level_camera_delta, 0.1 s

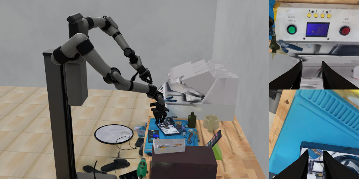R 161 872 1769, -4 100 -3, 91 5 41, 23. L 113 669 1984, 61 79 -5, 7 0 100, 32. Camera 889, 0 34 94, 100 0 0

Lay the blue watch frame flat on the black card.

R500498499500500500492 L500500500500500500501
